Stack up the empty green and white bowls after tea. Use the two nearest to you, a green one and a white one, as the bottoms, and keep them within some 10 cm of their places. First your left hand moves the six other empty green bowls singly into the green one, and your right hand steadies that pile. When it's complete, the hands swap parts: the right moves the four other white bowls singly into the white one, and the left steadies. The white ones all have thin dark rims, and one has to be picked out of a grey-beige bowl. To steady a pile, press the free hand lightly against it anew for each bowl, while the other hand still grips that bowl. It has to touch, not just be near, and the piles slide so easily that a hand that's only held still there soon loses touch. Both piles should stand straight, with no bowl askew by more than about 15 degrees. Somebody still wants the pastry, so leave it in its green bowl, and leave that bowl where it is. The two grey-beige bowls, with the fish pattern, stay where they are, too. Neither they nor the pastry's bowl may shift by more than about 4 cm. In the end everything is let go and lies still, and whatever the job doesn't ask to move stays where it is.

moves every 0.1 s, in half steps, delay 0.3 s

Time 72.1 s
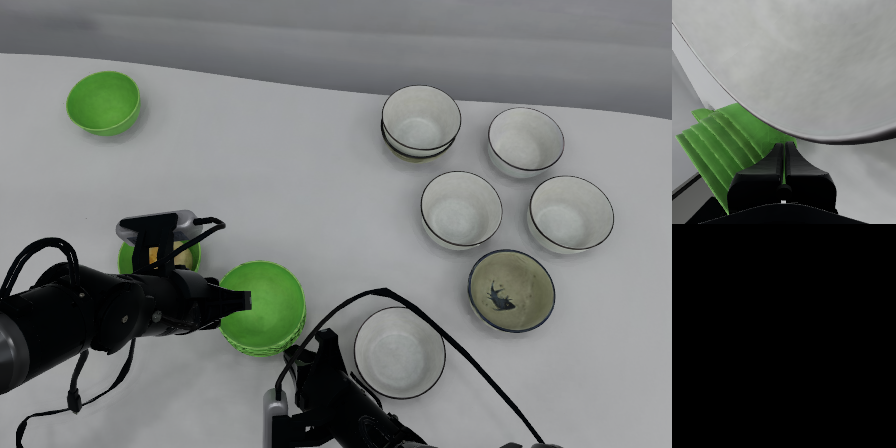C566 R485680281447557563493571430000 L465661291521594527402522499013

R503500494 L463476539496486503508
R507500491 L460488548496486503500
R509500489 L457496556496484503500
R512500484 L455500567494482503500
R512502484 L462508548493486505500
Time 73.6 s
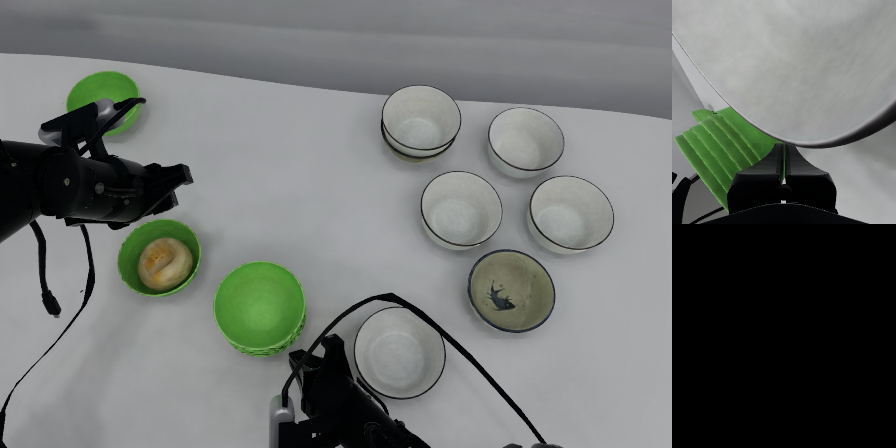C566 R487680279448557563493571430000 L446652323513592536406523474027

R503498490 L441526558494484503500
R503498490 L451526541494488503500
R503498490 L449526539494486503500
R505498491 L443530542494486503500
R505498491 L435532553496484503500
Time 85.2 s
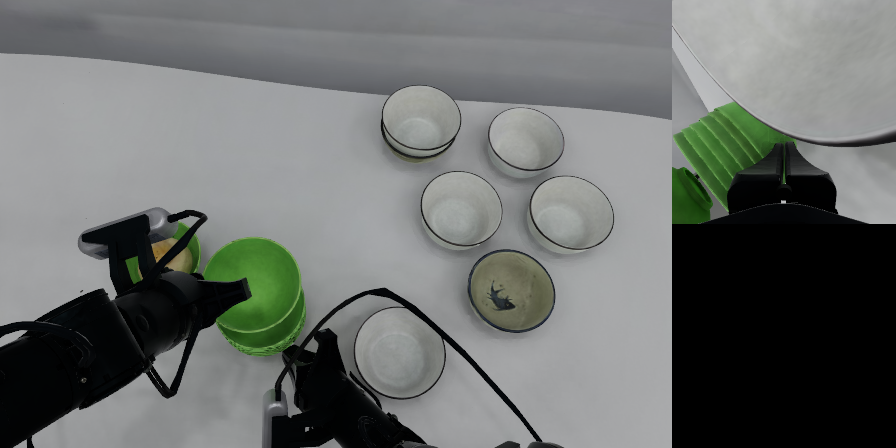C566 R484680281447557563493571430000 L464648291509590544404520478003

L504494501
L502494502
L504494501
L504494501
L502494502
L502494502
L504494501
L504496501
L502496502
L502494502
L504496499
L502496500
L502494502
L502496502
L502496502
L502494502
L502496500
L502496502
L502496502
L502494502
L502494502
L502516500
R498500502 L500534500
L498550498
L498558498
L498552500500500498497
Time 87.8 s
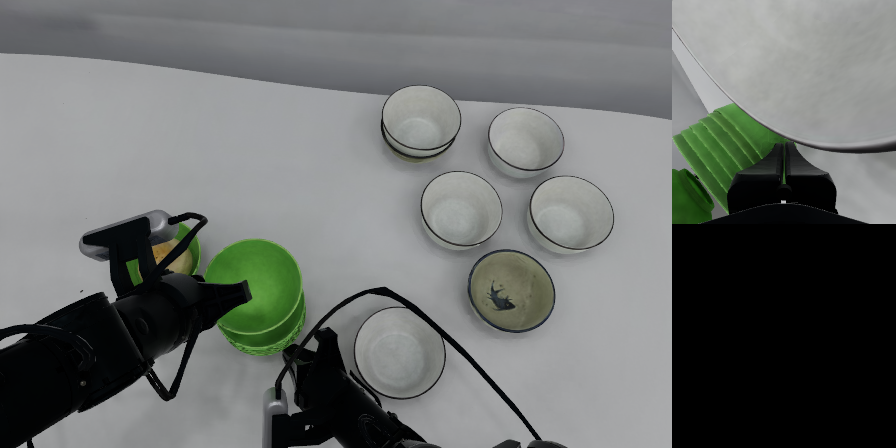C566 R485680281447557563493571430000 L464649290510589544404521479003

L498542502
R498500500 L500530502
L498524500
R498502500 L496518501
L496514499
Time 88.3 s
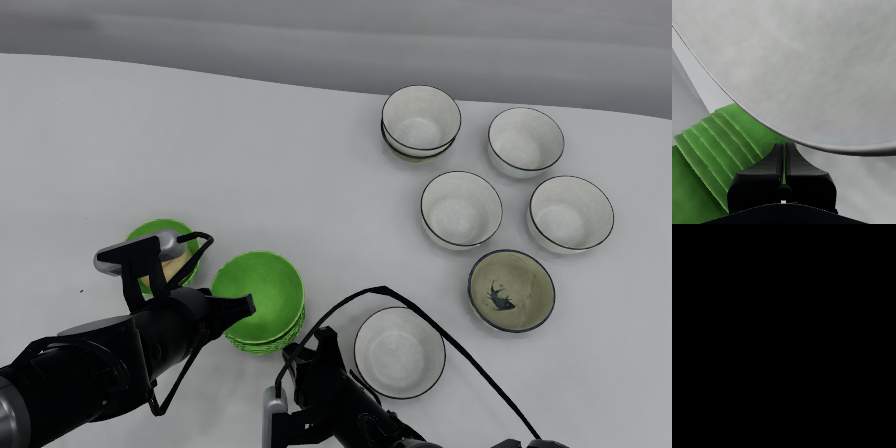C566 R484680281447556563492571430000 L465657290512588545405522480003

L496510499
L494508499
L494508499498500502514
L496508499498500502510
L491492495498500502507
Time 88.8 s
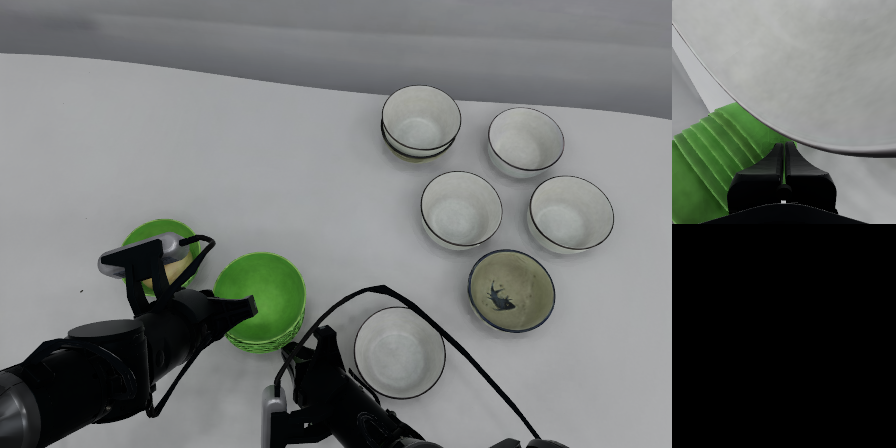C566 R484680282447556563492571430000 L465659290512588546405523480003

L489478491
R509494491 L485464482
R516486482 L482456474500500502500
R530460486496504499500 L487470461498504502500
R542438494494508499500 L493488448494508503500
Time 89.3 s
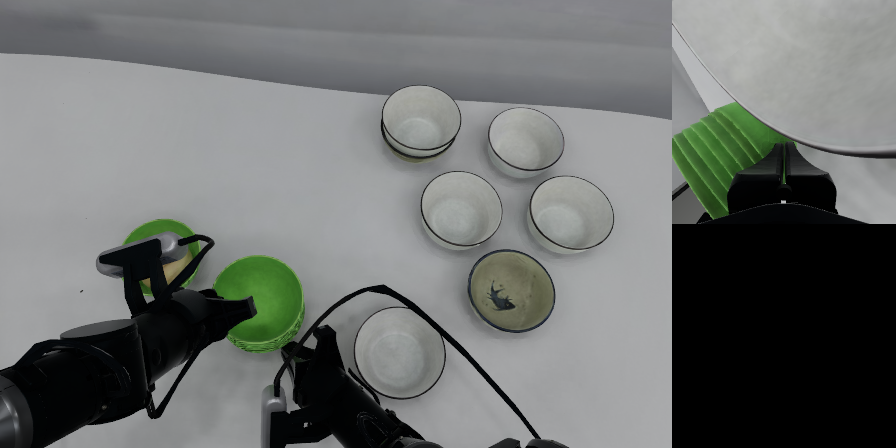C566 R484680282447556563492571430000 L465657290514588546405524481013

R536448499494508499500 L496500456494508503500
R551460503488514498528 L501508460492508501487
R567470505482520498528 L505512459492508499487
R577472506477524497519 L508512456492510499500
R584478511476528499500 L521518445491514495500
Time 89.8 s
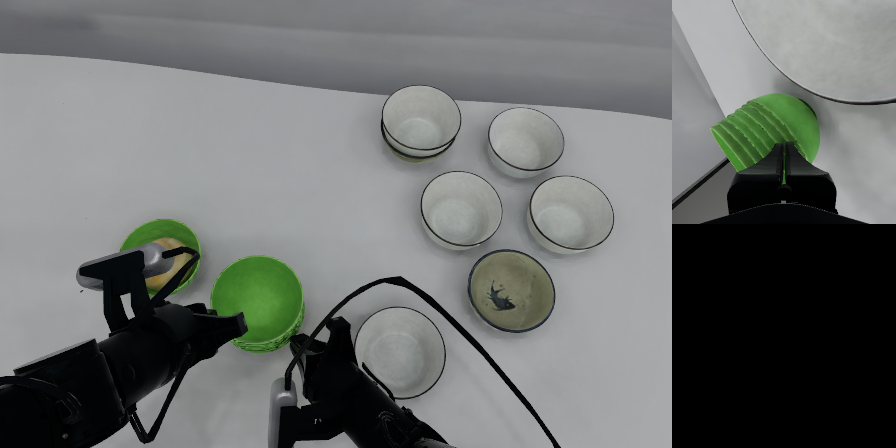C566 R488670282448556565489571430004 L465651283516588545405526484008

R588484510472532500500 L534522437491520491500
R573494504476526501500 L529520446493518491500
R567500501476526501500 L537522445492520489500
R563502500478524503500 L545524441494520487500
R563502502478526503500 L552528438494522485500
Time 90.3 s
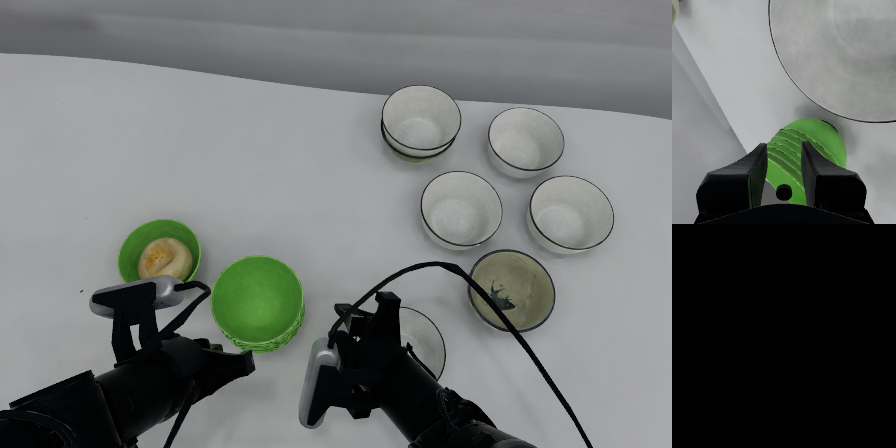C566 R502663287459563566476562426027 L469653274523589539405529491000

R563502504476526503500 L559534442496522482500
R561504504476528503500 L561540445498522482500
R555502507478526505500 L562540449500520484500
R554498509479528507500 L566542463510518485500
R554498513477530509500 L567546477518514485500
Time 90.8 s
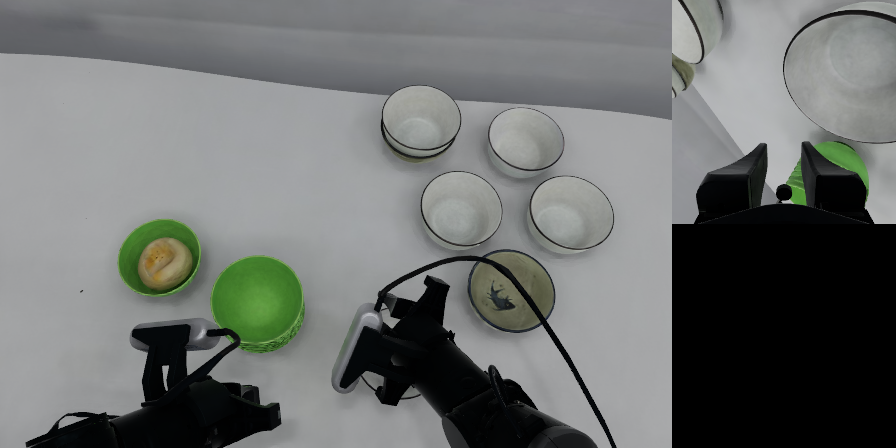C566 R514662290469571564461551424027 L479657263539586532408540505000

R546498510481526507500 L557542488518510487500
R550500511479528507500 L553544505527508492500
R554498513477530509500 L553548515536506495500
R561500516473536512500 L554548527544504498500
R561500518474538514500 L551544535548500498500
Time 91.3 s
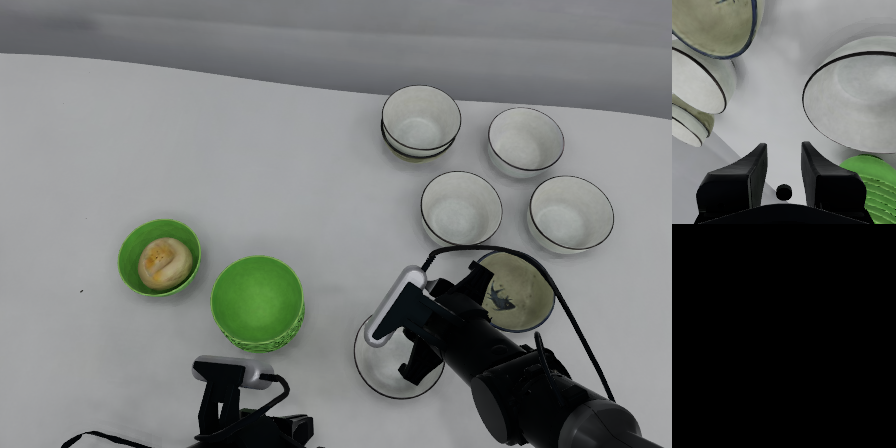C566 R525662294478577559443539428027 L493664257553578533415550518000

R559500520474538516500 L548542540548498499500
R557504519472538518500 L546544540549498501500
R553508519470536516500 L528532528533498502500
R551514517470536516500 L512518516518498502500
R549514520470538516500 L499508508506498503500
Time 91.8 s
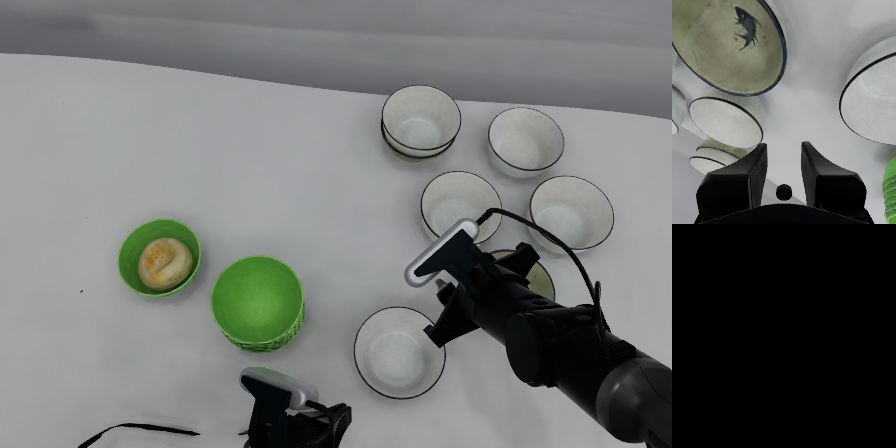C566 R537660300486584553422523442027 L505674262556565551417545535000

R549514522470538516500 L496508503
R548516526470536516500 L496508501
R548516528470536516500 L496508501
R544520530472536518500 L496508501
R543520533472536518500 L496510501
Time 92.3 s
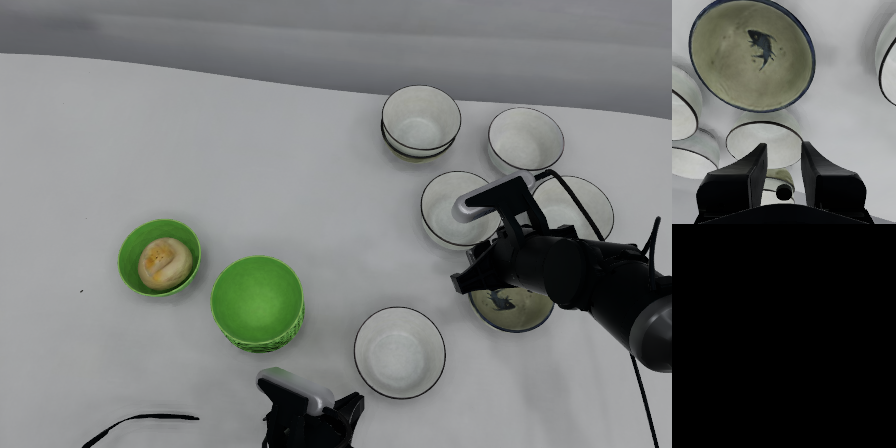C566 R547660308488590542407505463027 L508676264556558558417541539000

R537526537470536520500 L496510501
R531526536472534520500 L496508501
R519524524478526515500 L496510501
R506524517482518513500 L496510501
R498524514483512510500 L496510501
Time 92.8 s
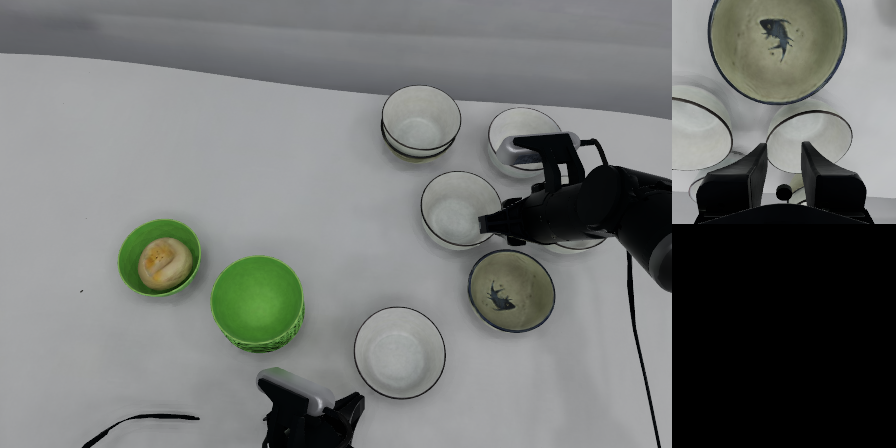C566 R557663319487594532401490489027 L508676264556558558417541539000

R496524515485510508500 L494510501
R495522509487508508500 L494510501
R497520505489508508500 L496508501
R496518503489506506500 L496508501
R496516503491506505500 L496508501
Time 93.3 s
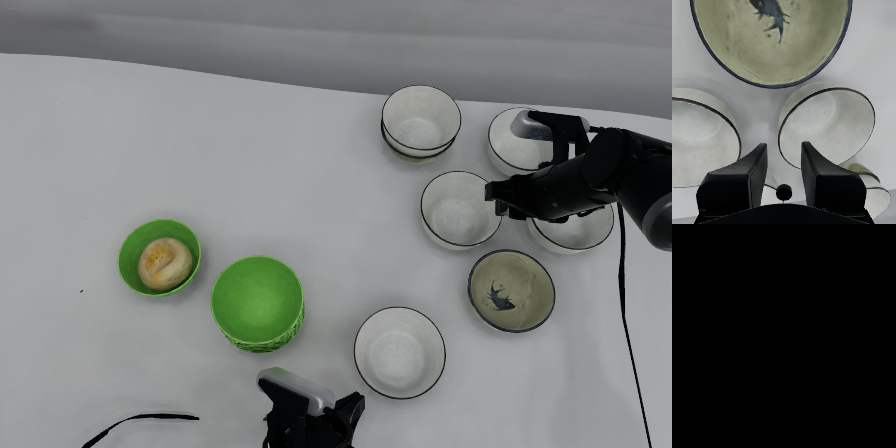C566 R559666325484595525402482503027 L508676264556558558417541539000

R496516503491504505500 L496508501
R496516503491504505500 L496508501
R495514497491502505500 L496506501
R495510491492502503500 L496506501
R496506488494500503500 L498504498
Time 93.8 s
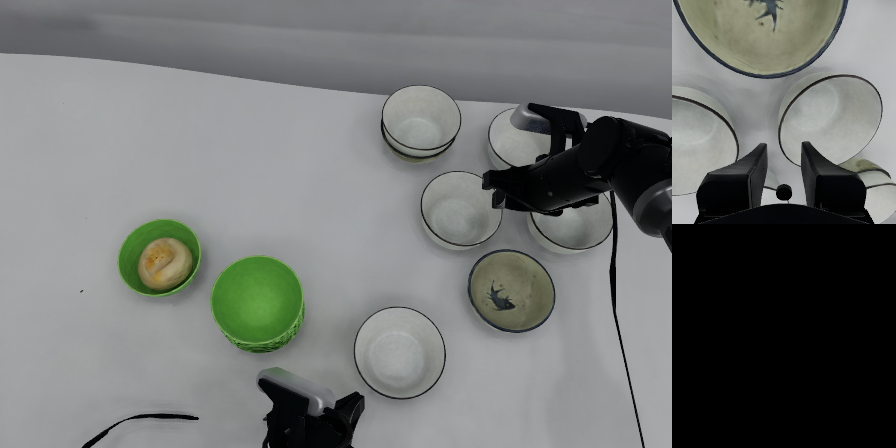C566 R559669329482596523402480507027 L508677264556559559417540539000

R496506488494500503500 L498504498
R496506488
R496506488
R494506489
R494506489
R497504490
R497504490
R497504492
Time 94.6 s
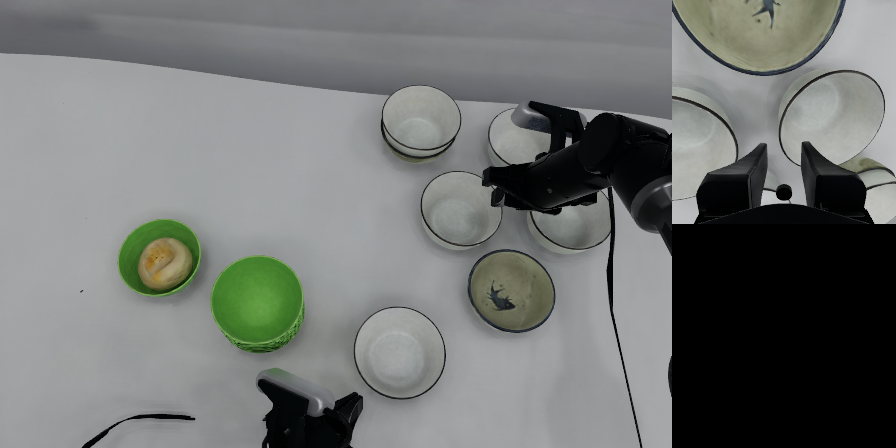C566 R559670329481596522403479509027 L507677264555559559417540539000

R497504492
R497504492
R497504492
R497504492
R497504492
R497504492
R497504494
R499504496
R499504496
R499504496
R499502496
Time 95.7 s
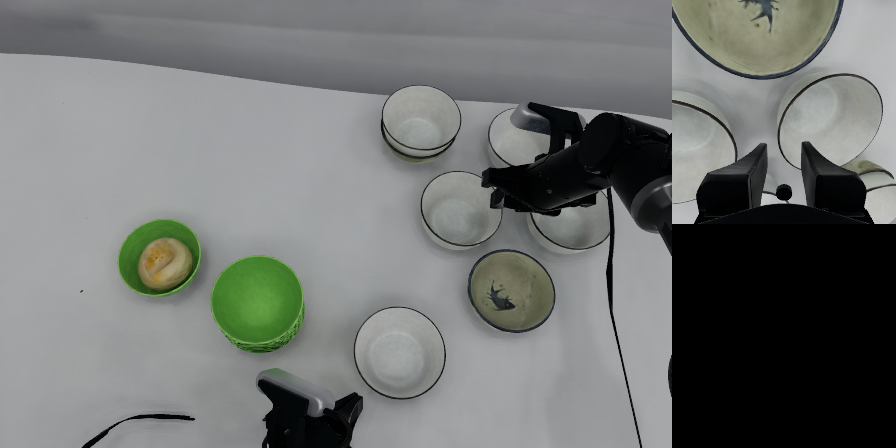C566 R558670329481596521403478509027 L507677264555559559417540539000

R499502496
R499502496
hold
R498520498
R497538496498500498500
R497544496
R496542501
R494530503
R492520503
R492512503
R494508503
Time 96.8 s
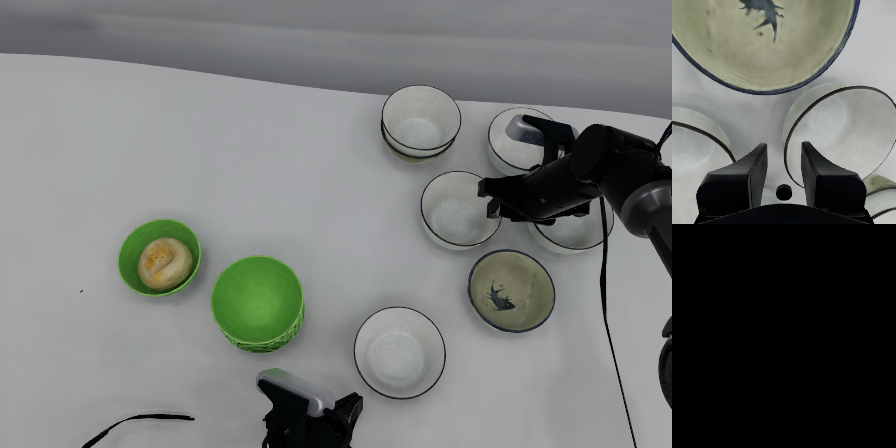C566 R559676327481596519403479511027 L507677264555559559417540539000

R494506503502498498473
R494504503502498498473
R494504503502498500486
R494504501
R494504503
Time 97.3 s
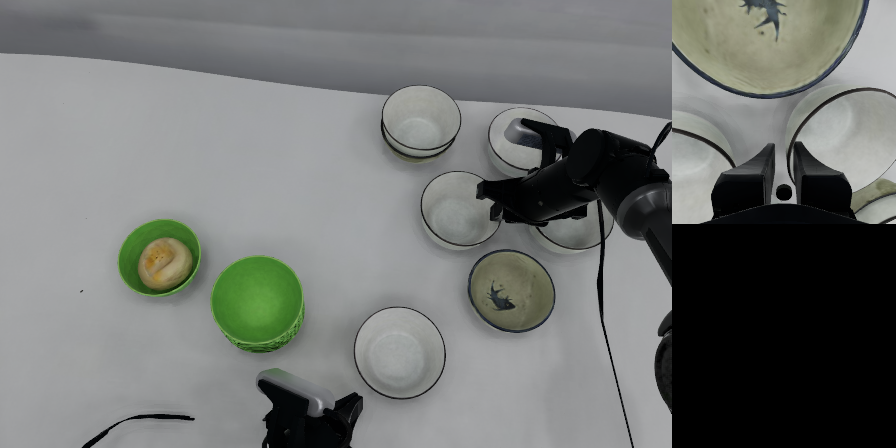C566 R559678328481596519403479511009 L507677264555559559417540539000

R494504503
R494482501
R492460501
R483436494
R476410489
R477406493506496497497
R465412481506496497497
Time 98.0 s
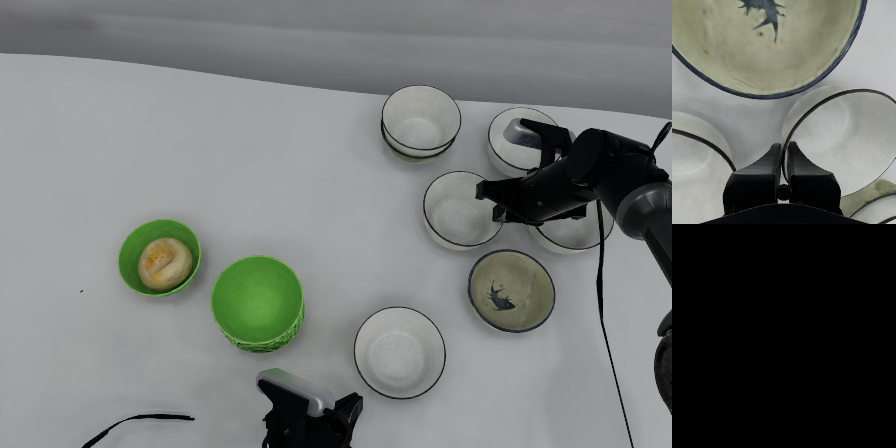C566 R558677327481596518403478511004 L507677264555559559417540539000

R457422465504494499497
R449426452504494499497
R461442467504494499497
R460452461504496499497 L503500506
R457458451506496499497 L507498509
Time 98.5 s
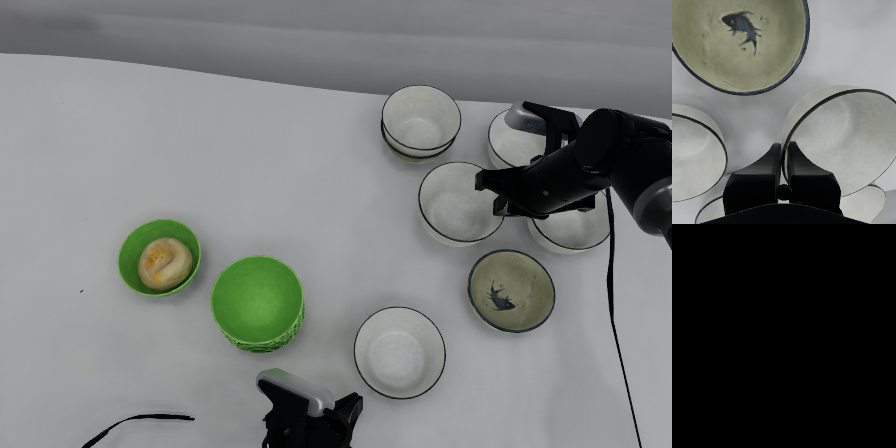C566 R554663323480596518403478510004 L507677264555559559417540539000

R449460438506494499497 L510498513
R461464463508496499497 L510500511
R460470461510496501497 L508500511
R461476453510496501497 L508500511
R457480437508496501497 L508502511
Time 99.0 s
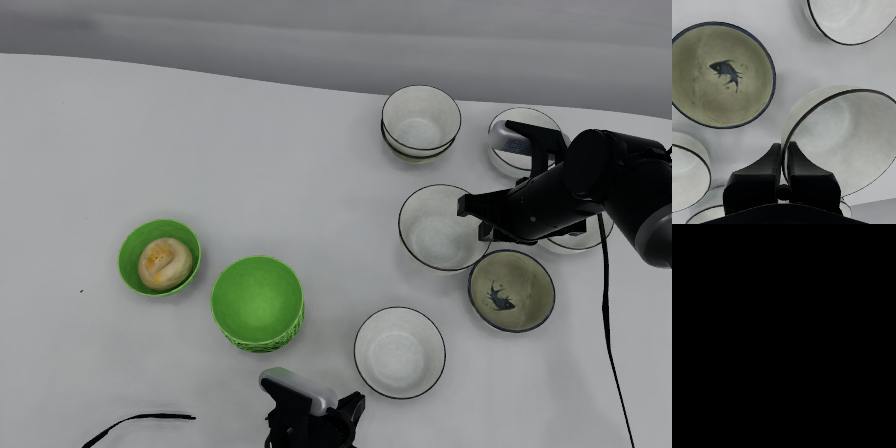C566 R545656311480597515403478508004 L508677265556559559417539539000

R466480458508496501497 L507502509
R466484454508496501497 L507502507
R469490448510498503497 L507500507
R467496438510498503497 L509500507
R471494453508498503497 L507500507
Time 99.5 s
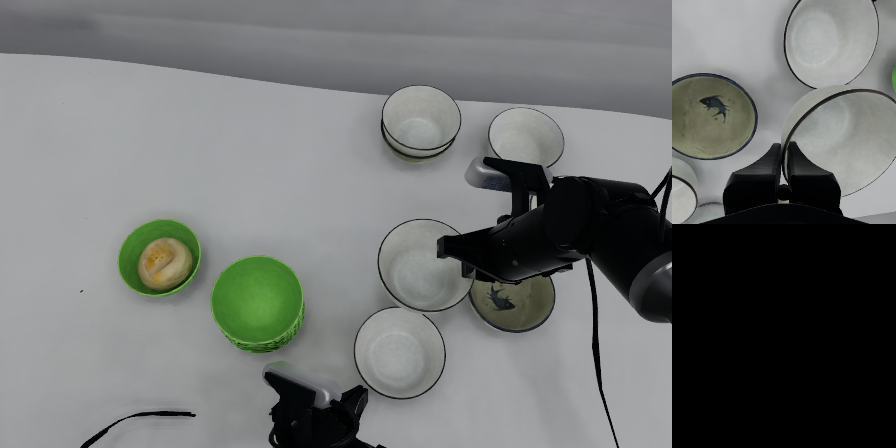C566 R539655299480597514402479504004 L509677267555559559416539538000

R477498465508498501497 L507500505
R482500474508498501497 L505500505
R487502478510500501497 L506500503
R487502480508500501497 L507500505
R488500485508500501497 L507500505
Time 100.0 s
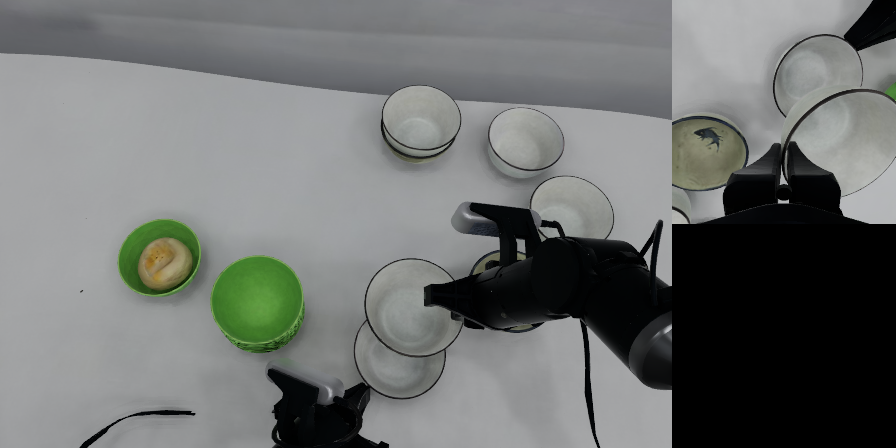C566 R535657287480597514402479503004 L510677267555559559416539538000

R489496491508498503497 L505500505
R489494493508498503497 L505498503
R489494493508500501497 L505498503
R489496493510498501497 L506498503
R489496493508498501497 L507498505
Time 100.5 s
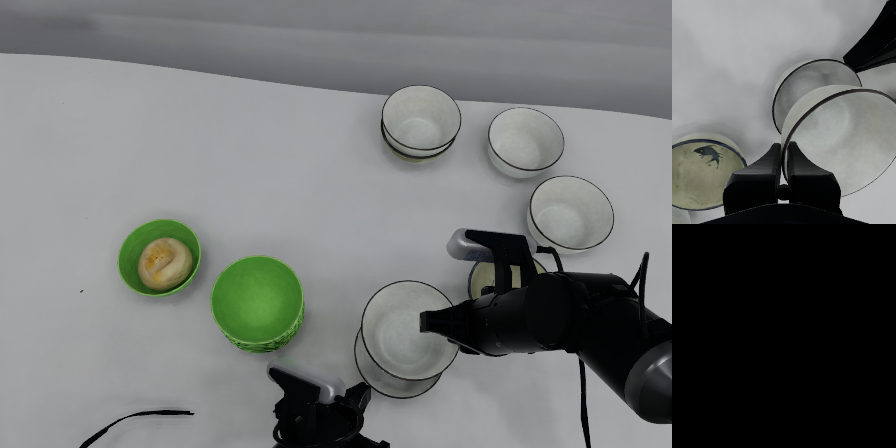C566 R535660282480597514402479503004 L510678268555559559416539538000

R492492499508498501497 L507498505
R492488503508498501497 L505498503
R493488507508498501497 L505498503
R493488507508498501497 L505498503
R493488509508498501497 L505498503
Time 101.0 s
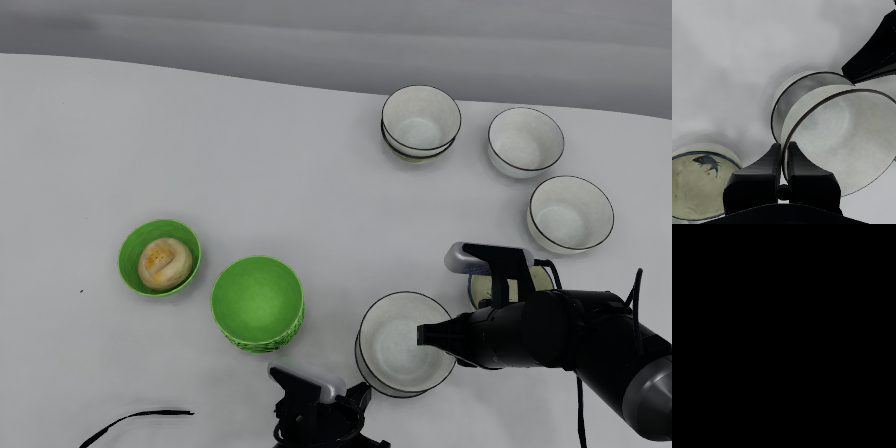C566 R534661279480597514402479503004 L510678268555559559416539538000

R493488507508498501497 L505498503
R493488507508498501497 L505498503
R493488507508498501497 L505498503
R493488507508498501497 L502498502
R493488509508498501497
R495490507506500501497
R497492506
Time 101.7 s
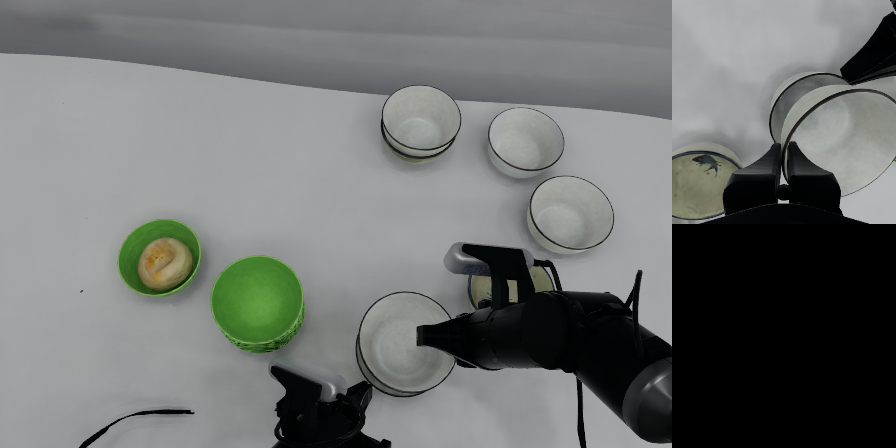C566 R534661279480597515402479502004 L510678268555559559417539539000

R497492505
R497492505
R497492505
R497492505
R497492506
R497494505
R496496503
R498498502
hold
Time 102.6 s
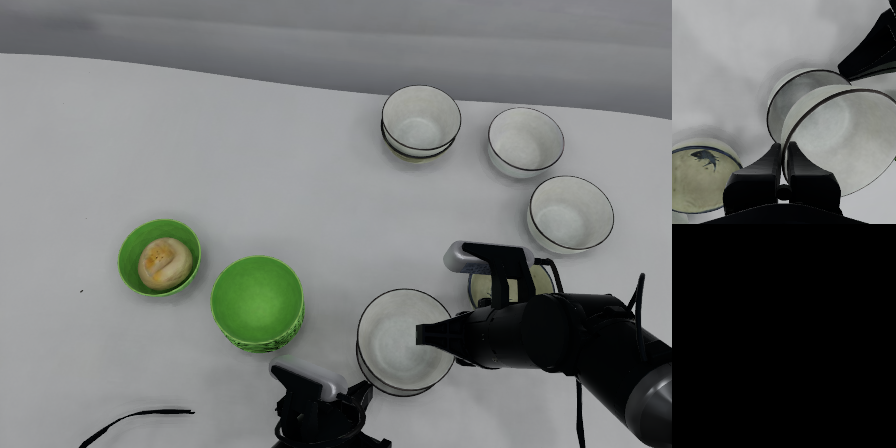C566 R533660279479596517402479502004 L510678268555559559417539539000

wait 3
R503516504500498498497 L502500502
R507536505498498498497 L505500503
R507552505 L505500505
R508562501494500497497 L507500505
R506554499 L507500505
R506544499 L505500505
